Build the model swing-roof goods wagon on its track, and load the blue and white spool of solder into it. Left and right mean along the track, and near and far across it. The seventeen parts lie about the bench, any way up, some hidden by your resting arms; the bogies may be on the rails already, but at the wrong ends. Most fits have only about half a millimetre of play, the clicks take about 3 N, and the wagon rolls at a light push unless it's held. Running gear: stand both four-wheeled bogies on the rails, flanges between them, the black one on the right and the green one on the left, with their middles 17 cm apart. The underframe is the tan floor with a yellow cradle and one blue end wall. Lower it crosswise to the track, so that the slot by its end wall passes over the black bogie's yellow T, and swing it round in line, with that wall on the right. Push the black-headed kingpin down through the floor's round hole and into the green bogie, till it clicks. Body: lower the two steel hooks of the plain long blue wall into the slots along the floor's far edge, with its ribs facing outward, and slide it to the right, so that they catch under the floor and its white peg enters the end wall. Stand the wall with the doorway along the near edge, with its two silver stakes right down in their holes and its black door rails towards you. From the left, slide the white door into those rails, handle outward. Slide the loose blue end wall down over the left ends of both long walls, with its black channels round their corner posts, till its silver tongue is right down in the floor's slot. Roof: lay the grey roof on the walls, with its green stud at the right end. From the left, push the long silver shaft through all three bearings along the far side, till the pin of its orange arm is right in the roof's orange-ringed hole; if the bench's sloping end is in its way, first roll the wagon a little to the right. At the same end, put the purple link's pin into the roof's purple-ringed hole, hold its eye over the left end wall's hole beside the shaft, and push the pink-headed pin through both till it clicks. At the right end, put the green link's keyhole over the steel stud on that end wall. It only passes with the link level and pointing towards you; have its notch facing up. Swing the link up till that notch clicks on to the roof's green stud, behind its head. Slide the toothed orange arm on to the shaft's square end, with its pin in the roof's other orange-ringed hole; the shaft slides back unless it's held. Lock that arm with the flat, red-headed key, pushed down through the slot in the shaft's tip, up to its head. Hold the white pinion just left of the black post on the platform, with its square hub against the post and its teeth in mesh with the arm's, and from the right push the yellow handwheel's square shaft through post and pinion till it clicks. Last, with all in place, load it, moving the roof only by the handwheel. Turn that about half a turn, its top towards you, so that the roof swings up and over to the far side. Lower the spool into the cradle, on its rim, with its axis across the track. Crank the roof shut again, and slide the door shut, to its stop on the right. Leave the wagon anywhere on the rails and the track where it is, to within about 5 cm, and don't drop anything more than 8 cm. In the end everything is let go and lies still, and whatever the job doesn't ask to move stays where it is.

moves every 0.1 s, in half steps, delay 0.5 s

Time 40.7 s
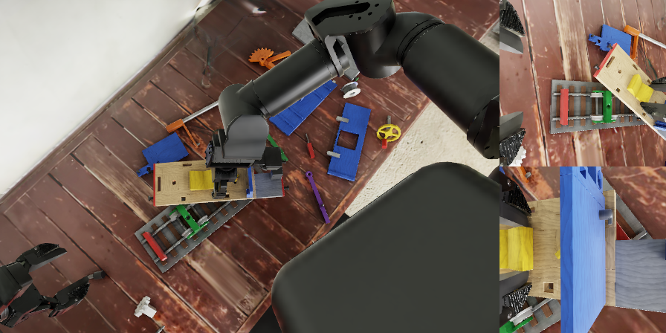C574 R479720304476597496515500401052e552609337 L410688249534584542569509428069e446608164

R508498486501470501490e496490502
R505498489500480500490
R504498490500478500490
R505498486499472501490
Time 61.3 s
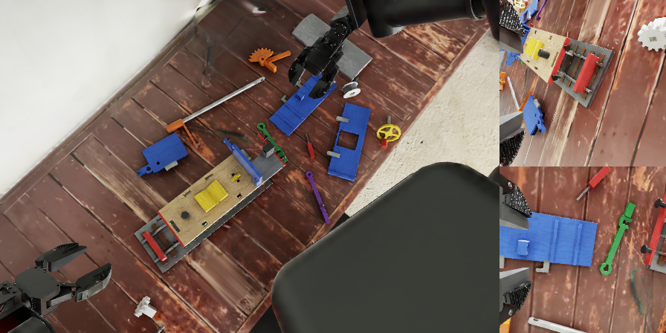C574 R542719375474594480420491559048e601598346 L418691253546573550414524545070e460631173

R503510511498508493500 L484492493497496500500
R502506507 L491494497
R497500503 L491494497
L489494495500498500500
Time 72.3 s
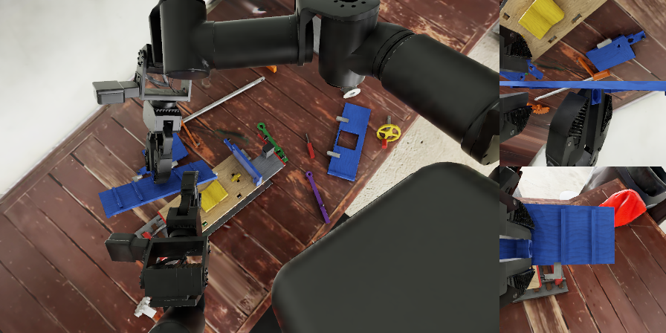C574 R451675294480565427447555564022e539605330 L473677294497565576497424565024e480639158

L499502501500500500494
L499502501500500500494
R500500500499502499519
R501500499499502499519
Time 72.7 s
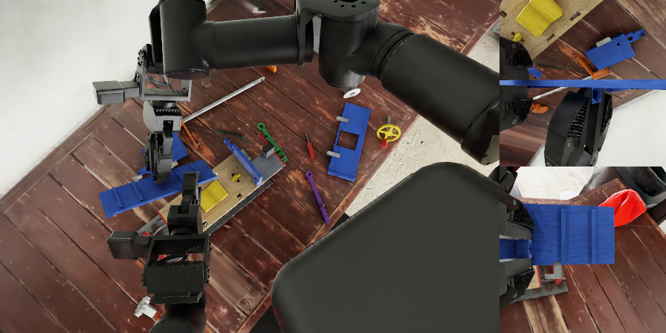C574 R451675294480565427447555564022e539605330 L473678295496564577497423564006e480639159

R500500500500500500516
R501502501500500500508
R504498507
R505492513
R511468541
R518444563
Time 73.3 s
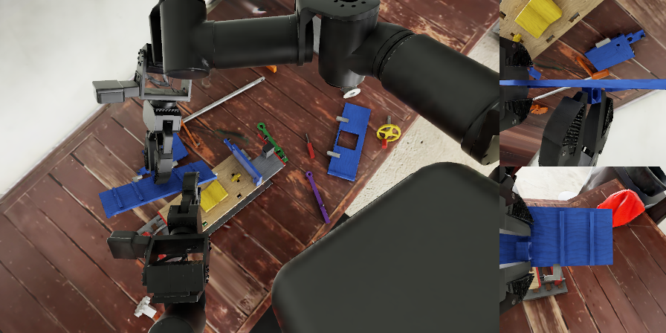C574 R451675294479565427447556564037e539605330 L472678295496565576497424564006e480639159

R510462551
R502488518
R501502499
hold
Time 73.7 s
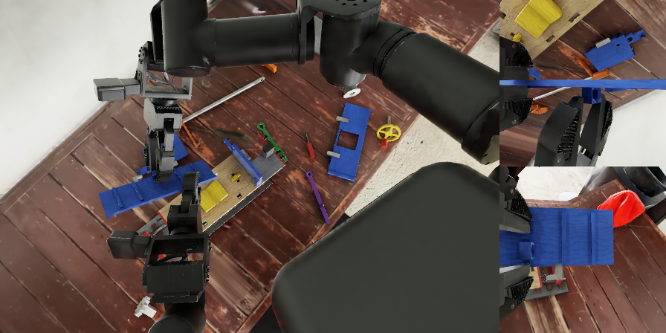C574 R452672297480564426447557563040e540604332 L472678295496564576497424564006e480639159

hold
hold
hold
R520512519500504506530 L499510513495494490494
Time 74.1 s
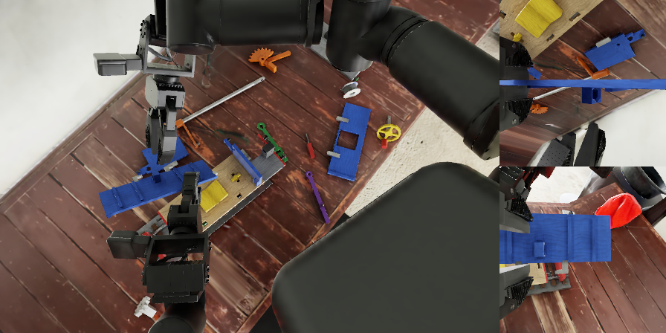C574 R453667303479565427448556564040e542601335 L472678295496564576497423564006e480639160

R539522537500510511530 L498522526492488482494
R555530549498514511523 L498528531491486480494
R535516522497508509510 L501520520494492489494
R533514523499508510500 L503516520493492487494
R541514530499508513500 L503524520490488482494
R557526548502512510500 L507524528489488479494
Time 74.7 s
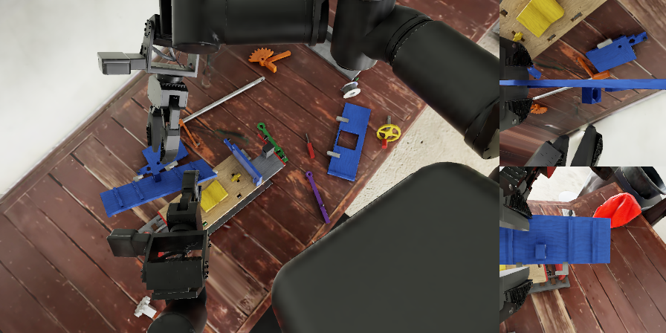C574 R457670308474565428448553567060e548603337 L472680297497566575490425566006e481641163

R535514524500508506500 L505518518493494487494
R535512524502508507500 L506512517493494487494
R543512533503508511500 L509518514490490482494
R559522548506512508500 L513518521487490479494
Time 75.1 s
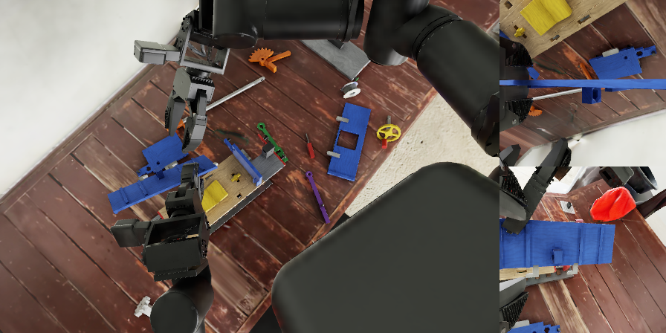C574 R465673315464562430448550570070e562607342 L473683302499571571477431569006e484645171

R535514524503508506500e552510497 L509514511491494486494
R535510522506506505500e551508496 L509508511493496487494
R546508530509506508500 L510514510487494482494
R561516546512510508500 L510510515485492481494
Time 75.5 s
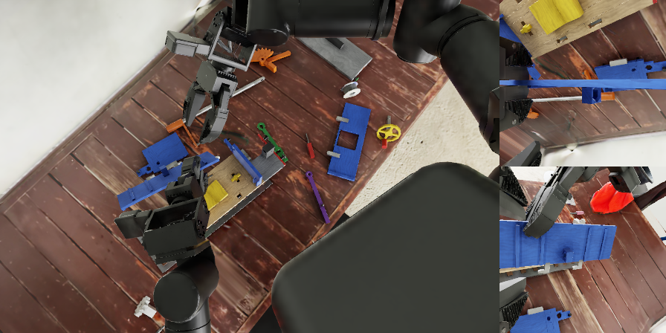C574 R473676322456560434450545574070e576608344 L474686306503575566465439571006e486647178

R539510526506506505500 L505506510491494489494
R540508521504504504500 L506506508490496488494
R548506531510504507500 L511510505484494482494e473490532
R562512545514508505500 L509506511485494481494e463486537
